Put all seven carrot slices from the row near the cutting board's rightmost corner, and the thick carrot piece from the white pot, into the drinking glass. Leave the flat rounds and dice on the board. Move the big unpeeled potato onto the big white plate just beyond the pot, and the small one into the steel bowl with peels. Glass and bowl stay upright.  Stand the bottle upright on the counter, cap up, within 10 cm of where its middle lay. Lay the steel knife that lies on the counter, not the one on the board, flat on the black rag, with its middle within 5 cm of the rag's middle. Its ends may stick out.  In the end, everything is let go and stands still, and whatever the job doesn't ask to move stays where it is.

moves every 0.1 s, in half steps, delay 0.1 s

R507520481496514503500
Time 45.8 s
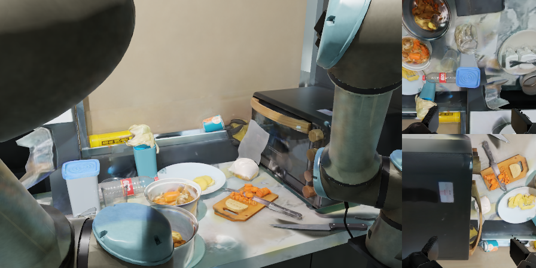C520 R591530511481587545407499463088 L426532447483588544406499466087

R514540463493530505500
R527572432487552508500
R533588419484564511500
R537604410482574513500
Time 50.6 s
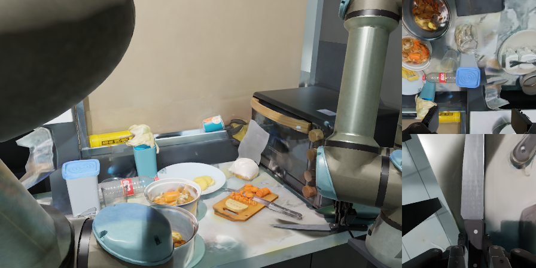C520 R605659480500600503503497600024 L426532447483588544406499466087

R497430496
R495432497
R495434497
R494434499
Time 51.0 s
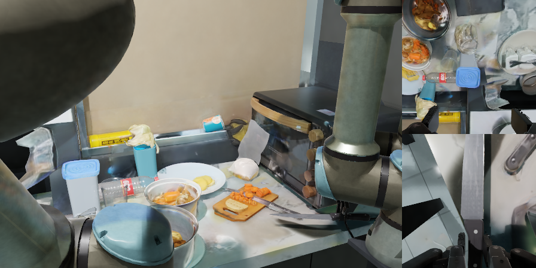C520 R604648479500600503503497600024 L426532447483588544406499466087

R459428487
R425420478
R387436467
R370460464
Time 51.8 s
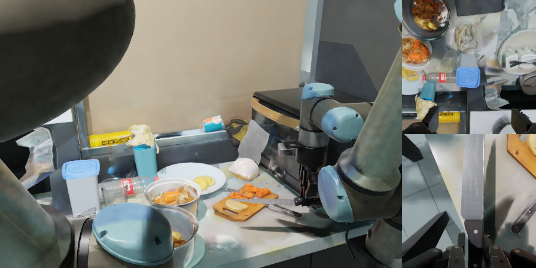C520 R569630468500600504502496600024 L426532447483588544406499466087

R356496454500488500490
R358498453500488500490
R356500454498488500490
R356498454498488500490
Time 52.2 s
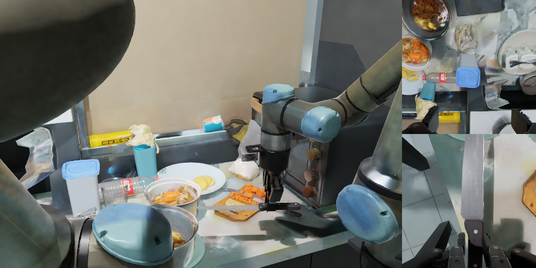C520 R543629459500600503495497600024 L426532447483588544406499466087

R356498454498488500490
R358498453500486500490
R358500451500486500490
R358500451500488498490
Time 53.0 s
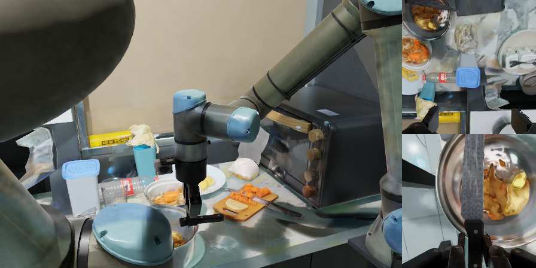C520 R490629442500600501479499598024 L426532447483588544406499466087

R358500451500488500490
R358500451500488500490
R358500451500488500490
R358500451498488500490
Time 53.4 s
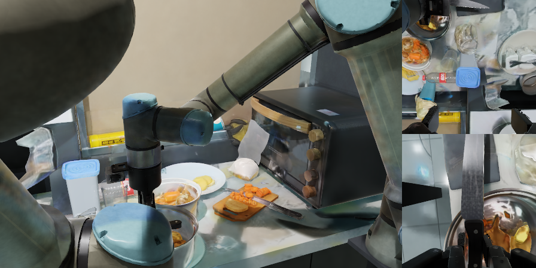C520 R464629434500600501472499596024 L426532447483588544406499466087

R358500451498488498490
R358500451498486498490
R375518457500488500490
R390536464500490500490
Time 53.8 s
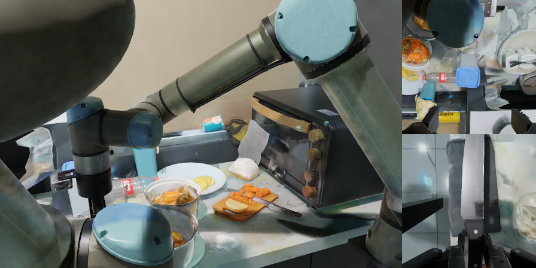C520 R437630425500600500464500593024 L426532447483588544406499466087

R431550479
R458550489
R487532496
R493512497
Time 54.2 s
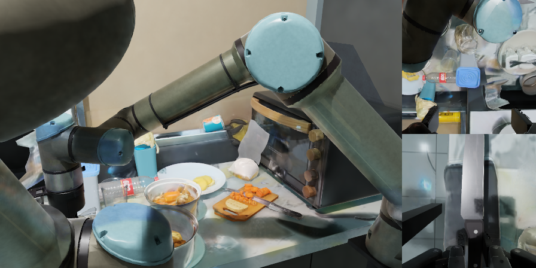C520 R425638422500600500461500592024 L426532447483588544406499466087

hold
hold
R507516505
R514534510
R523560516
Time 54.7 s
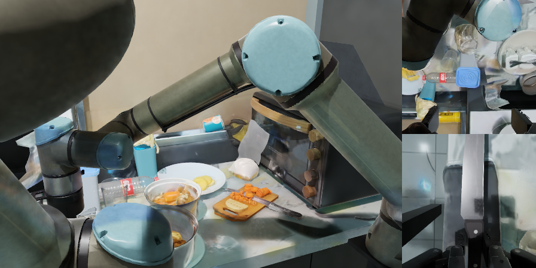C520 R425639422500600500461500592024 L426532447483588544406499466087

R528572522
R525568518
R518554513
R512536508
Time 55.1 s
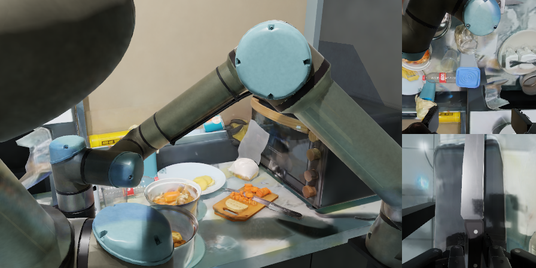C520 R429652425500600500461500592024 L426532447483588544406499466087

R509528507
R505514503
R502508502
hold
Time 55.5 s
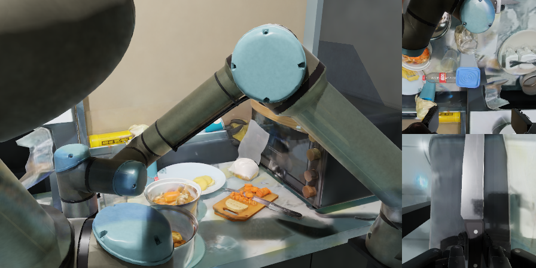C520 R431656425500600500461500592024 L426532447483588544406499466087

hold
R500500502500500500516
R500500500500500500516
R500500500500500500516
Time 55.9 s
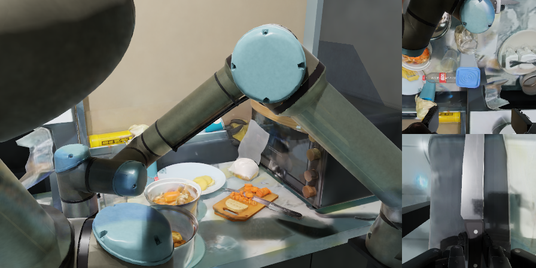C520 R431656426500600500461500592028 L426532447483588544406499466087

R500500500500500500509
hold
hold
R500470498
R502440498
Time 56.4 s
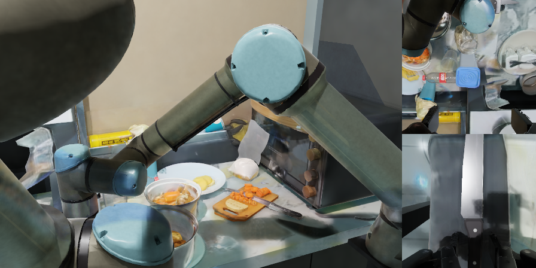C520 R431656426500600500461500592040 L426532447483588544406499466087

R504390499498502500500
R506364501
R539378528498516498500
R573410556499528496500
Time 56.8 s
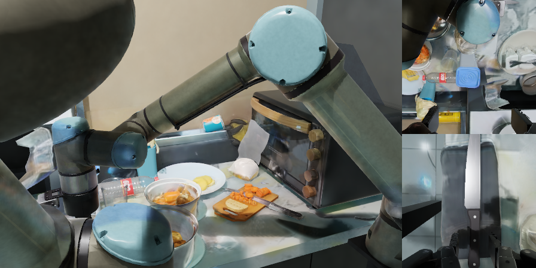C520 R433638426501600499463501593040 L426532447483588544406499466087

R605458581499540492500
R611482588499542492500
R610500597497546492500
R605498604499546492500
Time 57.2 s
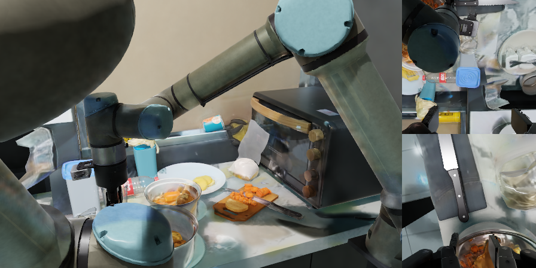C520 R451630440505600498486503599040 L426532447483588544406499466087

R596498611499544492507
R591500616499544492507
R578500624497542492514
R571500628497542492508
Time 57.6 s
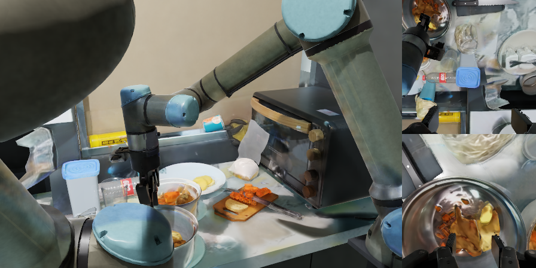C520 R468630461509599494515504599047 L426532447483588544406499466087

R562500633499542492516
R558500636499542494510
R550508623499538494516
R548516612497534494507
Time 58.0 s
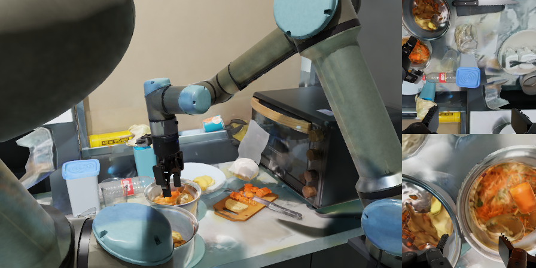C520 R480631485512599490541504591065 L426532447483588544406499466087

R532530566499520496507
R520540533500510498500
R505530503
R502514502
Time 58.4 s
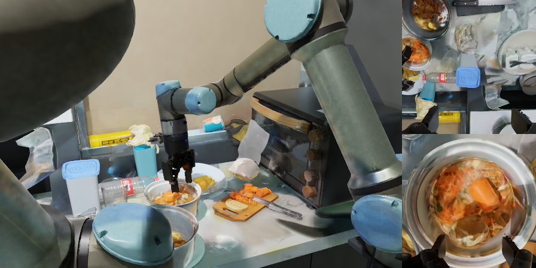C520 R486636497513599488552504586072 L426532447483588544406499466087

hold
hold
R497508494496504501500
R494518491494508499500
R498530488494508499500
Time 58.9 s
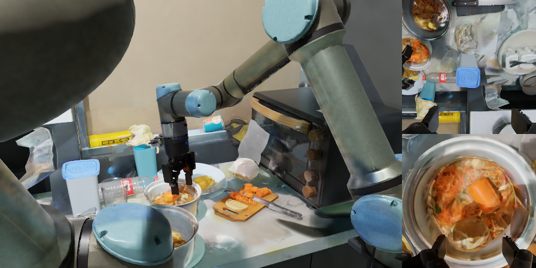C520 R486638496512598487553505585072 L426532447483588544406499466087

R499536492498506498500
R503540491
R505542493
R505534493
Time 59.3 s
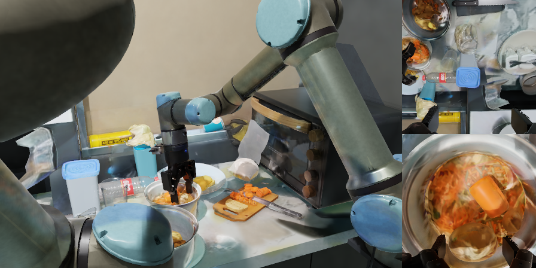C520 R486644495512598484556506582072 L426532447483588544406499466087

R503528495
R501514496
R500506498
R500500498500500500460
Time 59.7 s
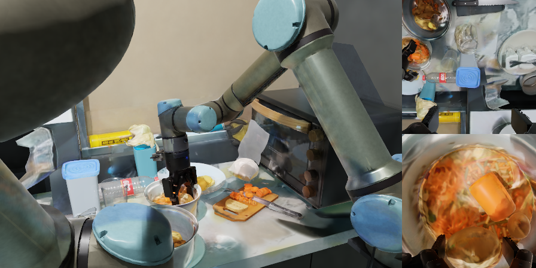C520 R486649494513598484556506582072 L426532447483588544406499466087

R498500498500500500460
R498500498500500500460
R498500500500500500460
R500500500500500500460
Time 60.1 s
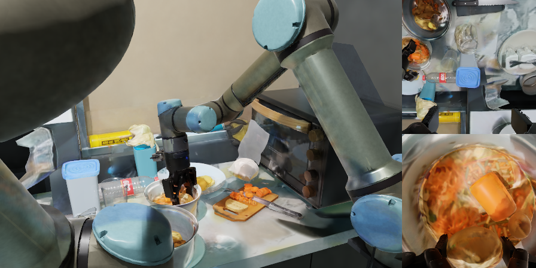C520 R486649494513598484556506582066 L426532447483588544406499466087

R500498500500500500460
R498480502
R495462507
R492432510
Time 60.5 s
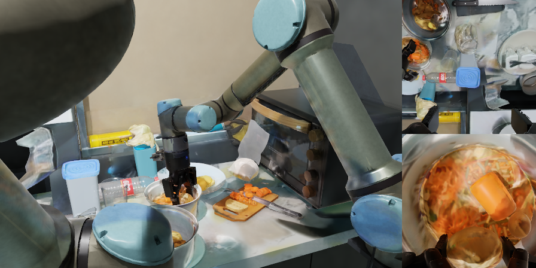C520 R486648494513598484556506582066 L426532447483588544406499466087

R492414512
R497404531500484502490
R501406551500468502490
R504440584500444502490
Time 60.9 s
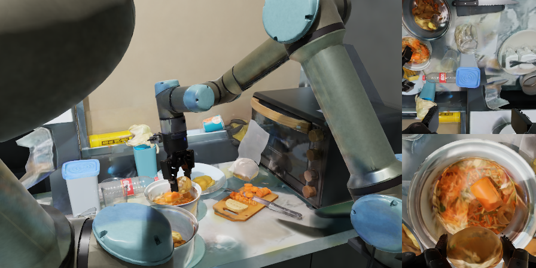C520 R485632497513598485551506585066 L426532447483588544406499466087

R505470601500432500490
R508496614500424500490
R507498612500426500490
R507500612500426500490
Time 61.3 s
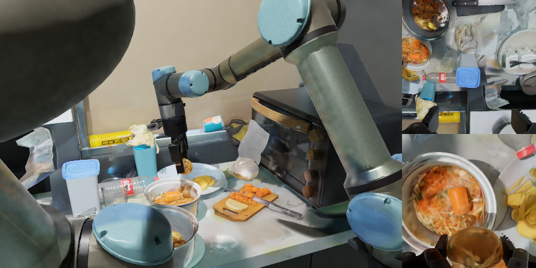C520 R486627515518598491511507599066 L426532447483588544406499466087

R507500612500424500490
R507504612502424500490
R505506613502424502490
R505518613500426500490
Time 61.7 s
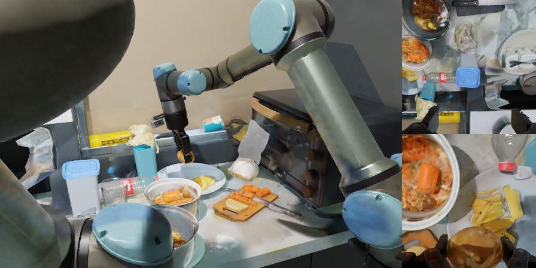C520 R487627536520598501463506593066 L426532447483588544406499466087

R505526613500424500490
R505540613500426500490
R505548613502424500490
R506550594500438500490
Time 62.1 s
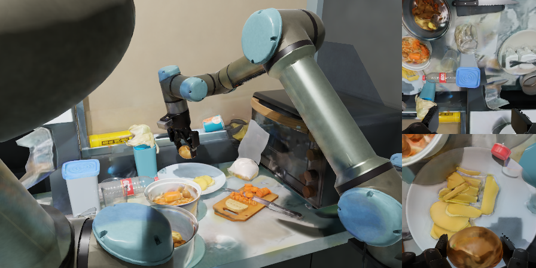C520 R487632556516598510424506564066 L426532447483588544406499466087

R505546576500450500490
R503526540500474500490
R501510518500490500490
hold
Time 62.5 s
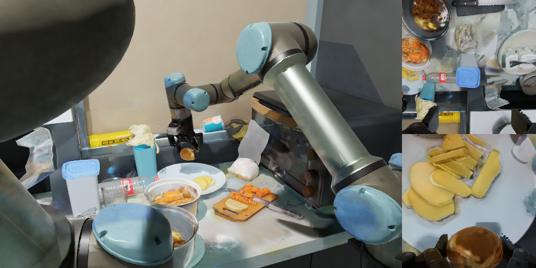C520 R488639568513598515409506541066 L426532447483588544406499466087

hold
hold
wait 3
R498522502
R496546503
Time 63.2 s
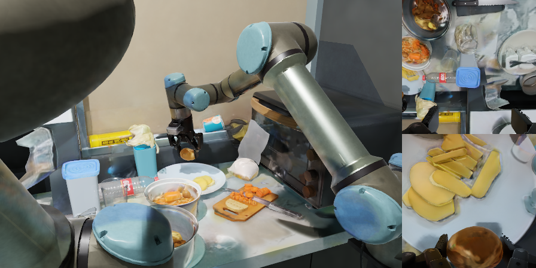C520 R488640568513598514409506541066 L426532447483588544406499466087

R496566503
R496570501502500500490
R498558498
R499546496
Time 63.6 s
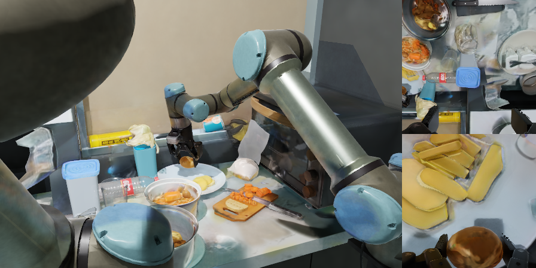C520 R487650569513598515409505541066 L426532447483588544406499466087

R499522496
R499512496
R499504496
R499504496
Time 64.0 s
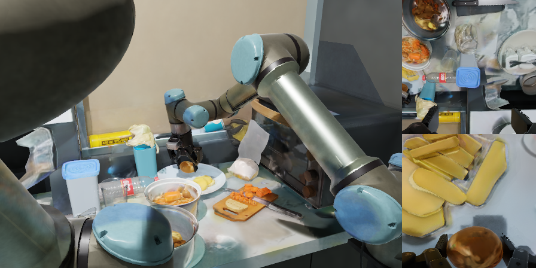C520 R487654569513598516409505541066 L426532447483588544406499466087

R499504496
R500504498
hold
R502502498500500498516
R500500500500500500516
R500500500500500500516
R498500502500500500510
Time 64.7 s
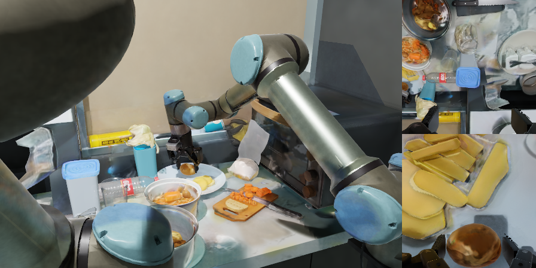C520 R487654568513598515409506541077 L426532447483588544406499466087

hold
hold
hold
hold
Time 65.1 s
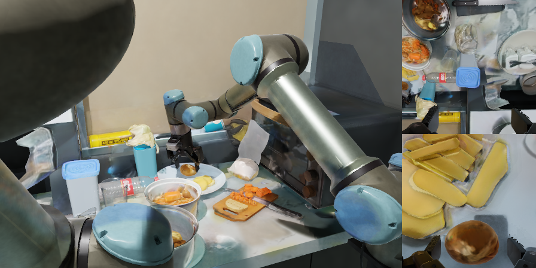C520 R487654569514598515409506541082 L426532447483588544406499466087

R500470500 L511524514497492496500
R500440500 L521548529497484492500
R500390500 L539588550494470487494
R498364500 L549608561491464483494
R506346499 L555622570489460482490
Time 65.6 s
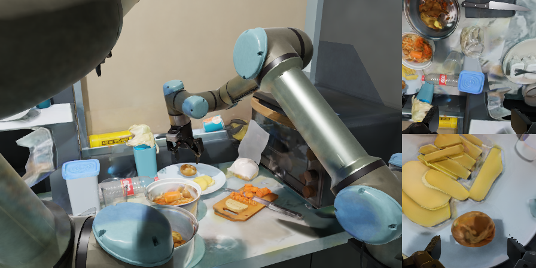C520 R487642568514598515409507541082 L430542453483590540411503454084

R514350498 L555620570491460481500
R530352497 L555620570491460483491
R542356499 L554620568491460483500
R550358497 L554620568489460482492
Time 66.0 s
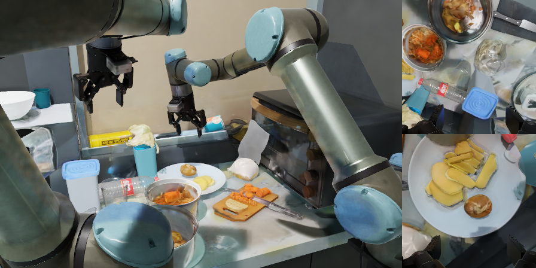C520 R491615568514598515409507541082 L440564466485594530427509433074

R552358495 L554622568491460481500
R556360494 L555622570489460482492
R562362495 L554622568491460481500
R576372493 L557620569489460482492
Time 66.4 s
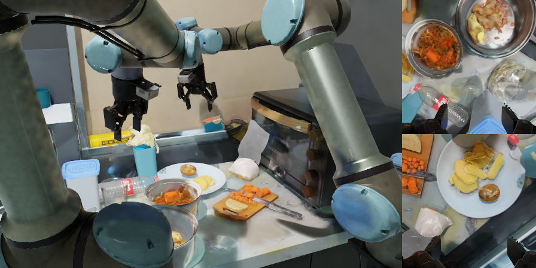C520 R499593567514598515409507541082 L449584478489597521445512418068

R588378491 L557618569491460481500
R607398488 L557618569491460483493
R617412486 L555618570491460483500
R631434483 L555618572491460483492
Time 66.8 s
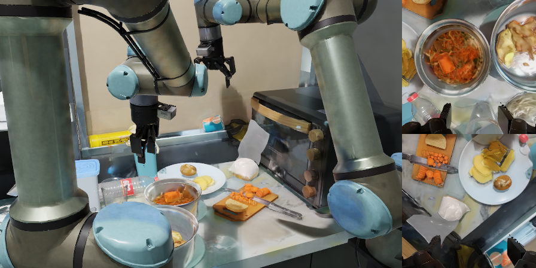C520 R517569565514598515409506541082 L461609492497599512473511404058

R637448482 L555618572491460481500
R643466481 L546608557493468485494
R645474481 L538600544494474489500
R645482481 L521578525497486494500
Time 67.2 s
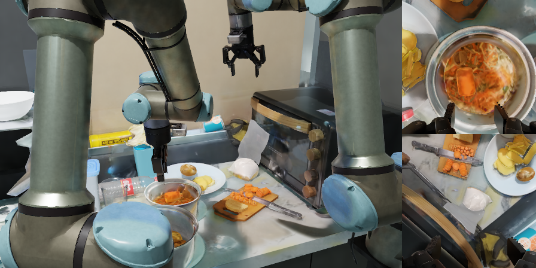C520 R543560562514598515409506541082 L470630504505600507496507400051

R645482481 L513562514497494496500
R645482481 L503532504
R645482481 L500514500
R645484483
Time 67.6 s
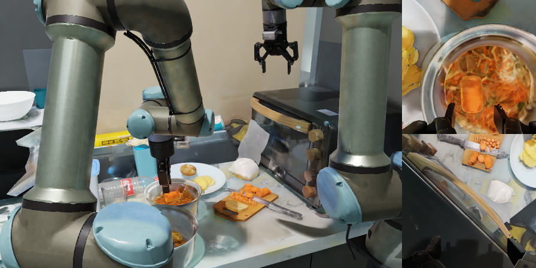C520 R566557559514598515409506541082 L472639506507600506501506400050

R645484483
R621486485
R597488485
R549494491
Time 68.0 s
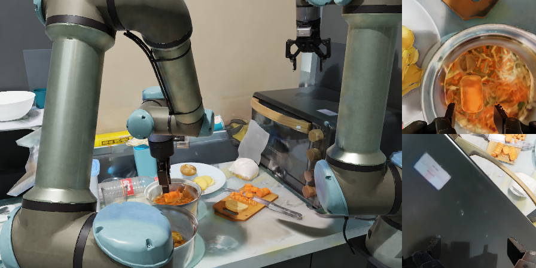C520 R592555556514598515409506541082 L472639506507600506501506400050

R522496496
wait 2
L506508501
L511516502500498502500
L513528504
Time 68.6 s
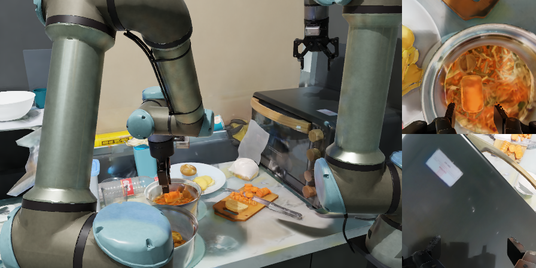C520 R598554555514598515409506541082 L472640506507600506501506400050

L509532503
L506538499
L504538499
L502532500
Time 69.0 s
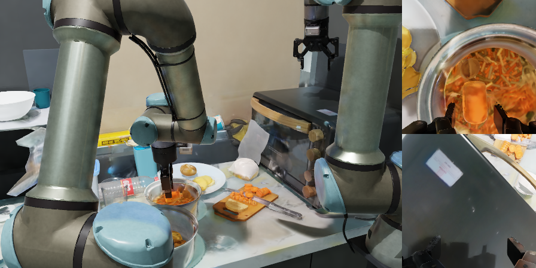C520 R598554555514598515409506541082 L474645507506600506502506400050

L502526500
L502514498
L502508498
L500502498500500500460
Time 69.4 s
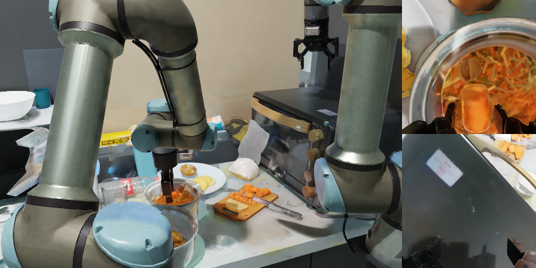C520 R598554555514598515409506541082 L474649507506600506502506400050

L500502498500500500460
L500502498500500500460
L500502498500500500466
L500500500500500500466
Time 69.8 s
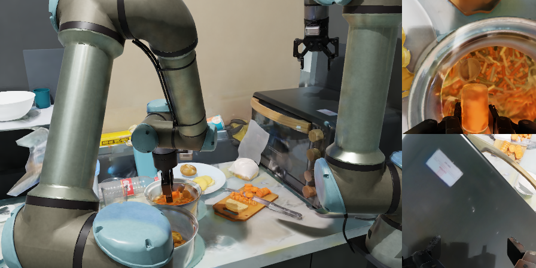C520 R598554555514598515409506541082 L474649507506600506502506400033

L500500500500500500466
L500482498
L497462496
L497426496
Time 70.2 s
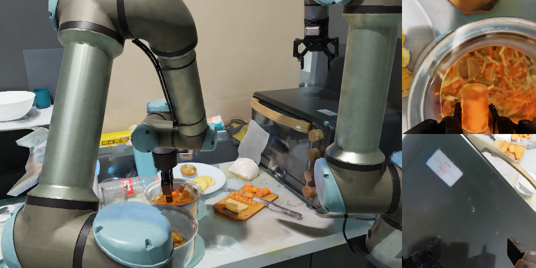C520 R598554555514598515409506541082 L474648507506600506502506400033

L498408498
L468396493499498508490
L439398486499498516490
L394420472497498529490
